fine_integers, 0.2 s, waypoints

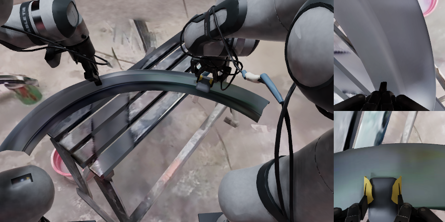R 483 -232 1001, 10 5 -99, -39 -92 -8, 51. L 475 152 1016, -5 -20 -98, 99 12 -7, 0. Camera -132 -25 1602, 62 -7 -78, -7 -100 4
48334,-23225,100099,-30111,6134,-1408,5090,47511,15162,101600,20008,22835,-2754,0

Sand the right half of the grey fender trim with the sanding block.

50061,-19008,99575,-30376,4721,-822,1071,46815,14993,99984,20097,22947,-2926,0
